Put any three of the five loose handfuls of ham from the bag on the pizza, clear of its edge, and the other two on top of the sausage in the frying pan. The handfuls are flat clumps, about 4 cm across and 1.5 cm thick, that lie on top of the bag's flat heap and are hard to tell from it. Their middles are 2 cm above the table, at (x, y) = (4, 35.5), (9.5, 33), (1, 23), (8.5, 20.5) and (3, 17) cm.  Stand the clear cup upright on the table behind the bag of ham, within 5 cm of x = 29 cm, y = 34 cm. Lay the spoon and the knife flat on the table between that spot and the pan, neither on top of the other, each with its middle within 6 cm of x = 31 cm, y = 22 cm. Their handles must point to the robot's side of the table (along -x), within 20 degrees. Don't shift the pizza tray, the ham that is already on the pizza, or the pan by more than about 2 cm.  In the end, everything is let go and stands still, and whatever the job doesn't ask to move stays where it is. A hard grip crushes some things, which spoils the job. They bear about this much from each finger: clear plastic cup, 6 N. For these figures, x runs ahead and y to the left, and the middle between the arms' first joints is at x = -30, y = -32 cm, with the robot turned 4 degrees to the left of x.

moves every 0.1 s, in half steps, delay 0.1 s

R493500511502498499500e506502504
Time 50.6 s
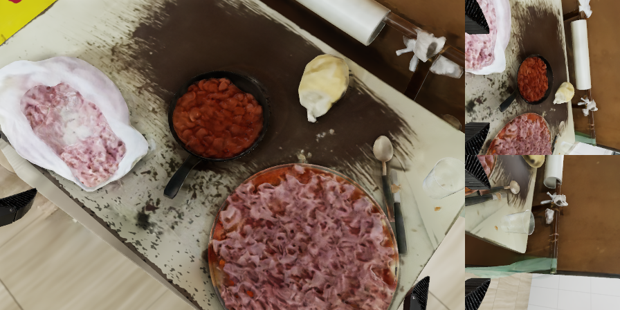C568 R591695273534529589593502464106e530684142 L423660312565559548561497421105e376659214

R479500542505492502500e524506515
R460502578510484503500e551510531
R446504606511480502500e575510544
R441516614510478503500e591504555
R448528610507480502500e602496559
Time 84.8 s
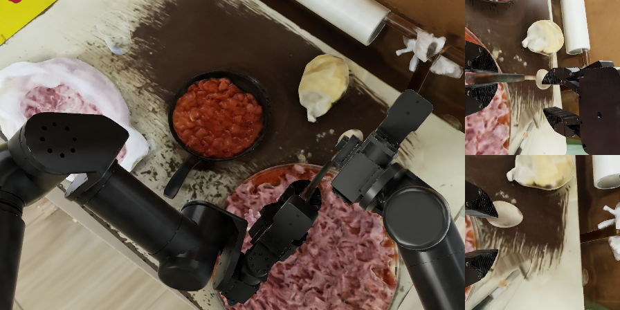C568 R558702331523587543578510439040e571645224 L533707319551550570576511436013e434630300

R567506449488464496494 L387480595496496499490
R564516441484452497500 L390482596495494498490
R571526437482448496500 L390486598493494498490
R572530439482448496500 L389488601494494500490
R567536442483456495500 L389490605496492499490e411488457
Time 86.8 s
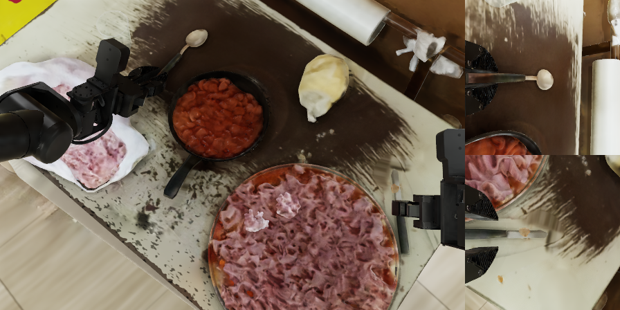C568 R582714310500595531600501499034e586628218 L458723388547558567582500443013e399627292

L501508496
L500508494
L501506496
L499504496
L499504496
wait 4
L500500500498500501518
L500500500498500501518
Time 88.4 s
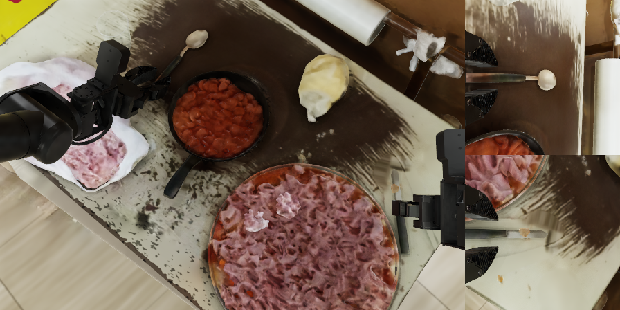C568 R582714310500595531600501499034e586628218 L458724388547559566582500443029e398626291

hold
L495482493
L491464486
L464444481494506508522
L445436475488516519522
L410432474478526533517
L394438472473532544506
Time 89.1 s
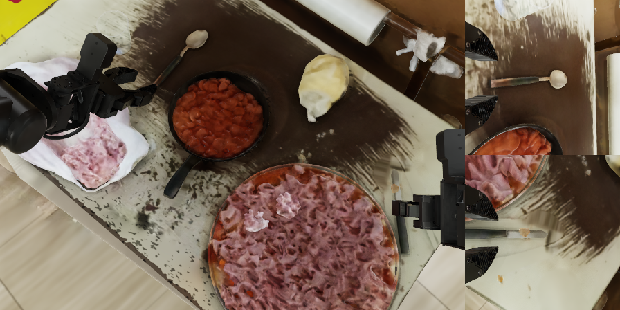C568 R582714310500595531600501499034e586628218 L448717379544572554575503434048e389618287

L387440481472532546500
L389452480471534549500
L385462481469536551500
L381472476467538552500
L381484476472532546500
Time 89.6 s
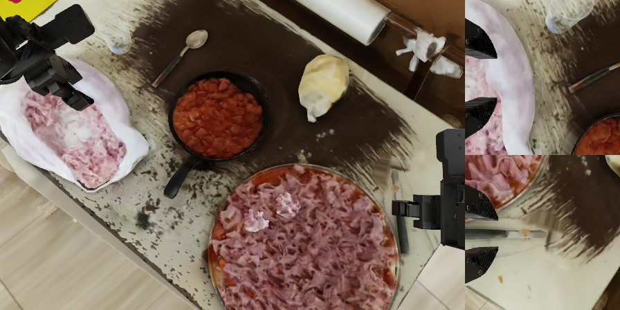C568 R582714310500595531600501499034e586628218 L418708369516597516545507411051e389609287

L382492474474528541500
L413506482482520528500
L449514493491512516500e506512504
L477510495496506508500e498512501
L498504501
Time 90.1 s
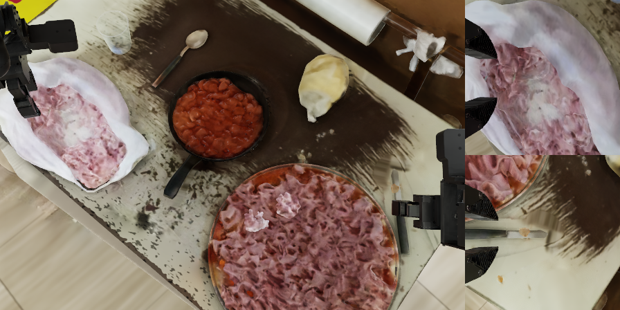C568 R582714310500595531600501499034e586628218 L396709363490599497526500404051e394607290

L504498505
L504498505
L504498505
L504498505
L501498504
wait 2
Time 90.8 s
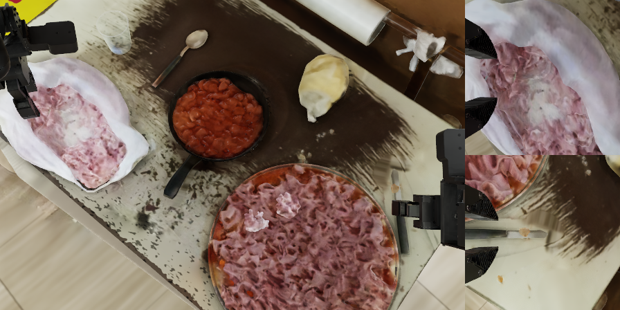C568 R582714310500595531600501499034e586628218 L396709363490599497526500403051e394608290

hold
R499514504 L500518500500502500500
R501528508 L497536499500504500500
R500546511 L494558494500504500500
R500556511 L492568494500504500500
R498548507 L493558492
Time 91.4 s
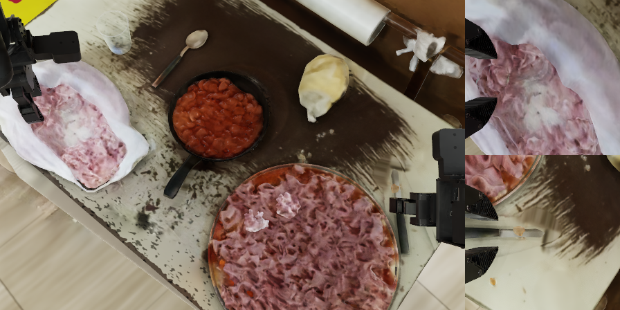C568 R582720312500595532600501499034e583630220 L395717364491600499523501403051e396611291

R499536503 L494540494
R500520500498500501466 L495520498498500501460
R499510498498500501466 L497508499498500501460
R499504498499500498476 L497502499500500500460
R499504498499500498486 L499502498500500500464
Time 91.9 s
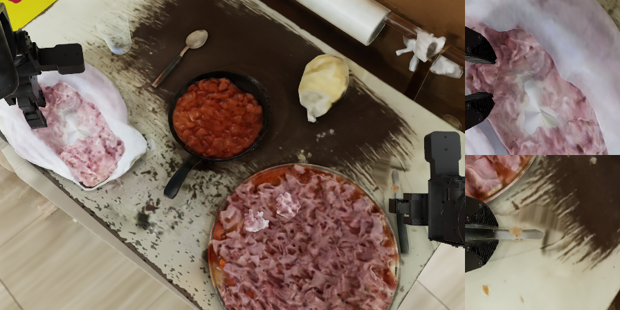C568 R582725314500595531600500499015e580632223 L395723363491600498522500403037e398614293

R497502497498500501486 L499502498500500500464
R499504496499500503486 L499502498500500500464
hold
hold
hold
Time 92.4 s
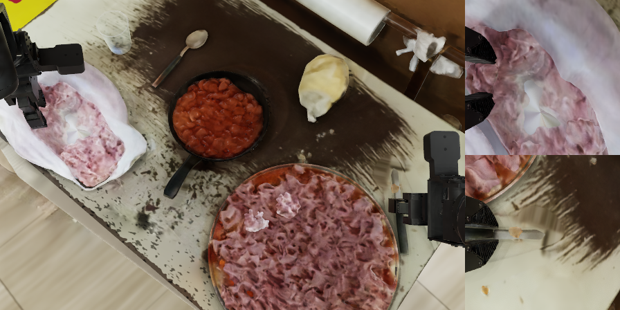C568 R582725314500595531600501499015e580632223 L395723363491600498522500403037e398614292

hold
R501498497 L507480502
R501494497 L514460504
R502484499 L537442497500498500490
R501476502 L556438484500496500490
R500464506 L593444457501494497490
R499458509 L617452435501492497490
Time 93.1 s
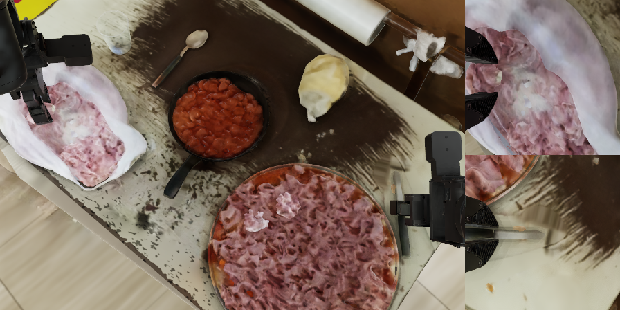C568 R582723312500596530600501499015e581631223 L403713360489599497525500403037e396608291

R499458509504508501490 L632462424499492498490
R499460509506516500490 L632468424501492497490
R494464508508522504490 L633476419501492497490e527498516
R492466507510524505490 L628482419499492498490
R491468510510526505490 L630486418499490498490
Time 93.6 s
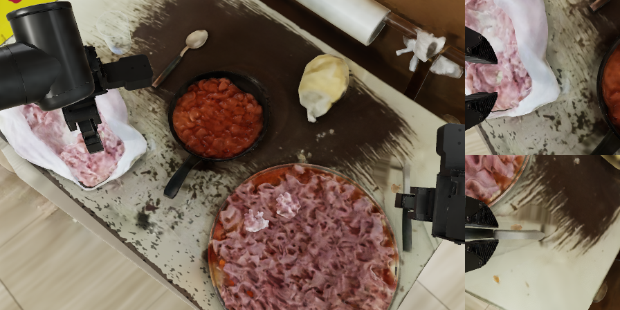C568 R582715313504594533599500486015e584631220 L433706340491600497535501406037e399604292

R488470508510528503490 L628490419499490498490
R482472510510528503490 L626494417497490499490
R481474511510526505490 L624498418497488499490e576480524
R479478514510526505490 L627502415500486500490e584468521
R477482514510528503490 L620502419501486504490
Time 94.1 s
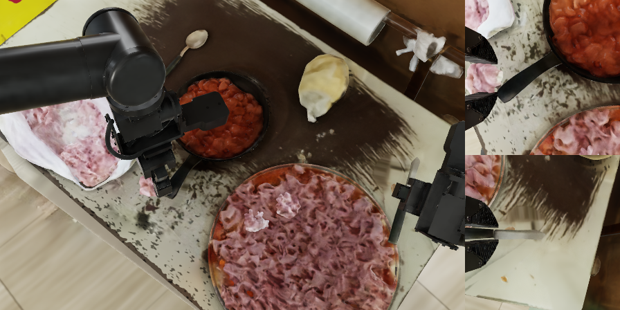C568 R580708315512592538592504462015e586638214 L466705318492600495545499411037e415605299

R475488513508526504490 L614508419501488502490
R471492513508524506490 L616512419500490500490
R471496514508520504490 L614522415500492500490
R471500514508516504490 L614532415500492500490
R477500514507514502490 L590546430
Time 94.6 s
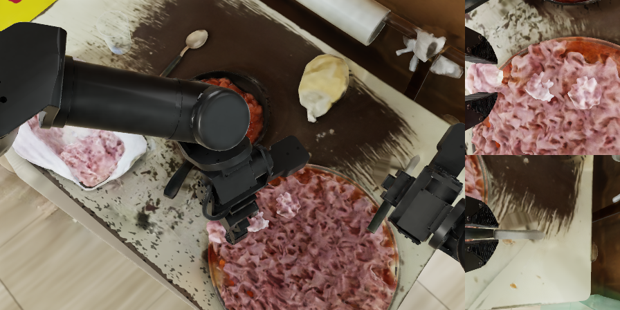C568 R575707317519590540582508443015e584644212 L497708297492600495555500417037e437602301

R481500511505512502490 L569554448498496501490
R484498510503510503490 L534552475
R488498508503508501490 L513546489
R494496506 L503526501
R496496506 L502508499
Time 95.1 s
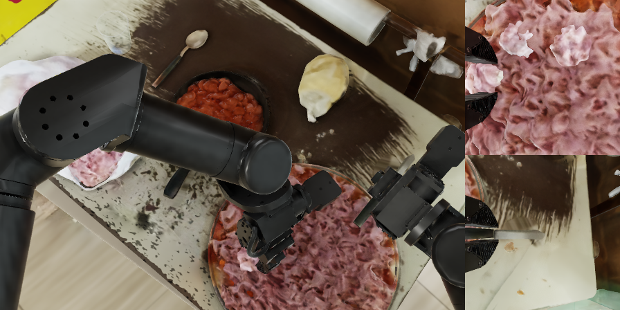C568 R571708319522589540576510436015e582648213 L508720288492600494557500418037e450608300

R499494504 L503498501
R499494504 L504498501
R499494504 L504498501
R500494506
R499494504
R499496503
R499496503
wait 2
L500500500500500500518
L500500500500500500518
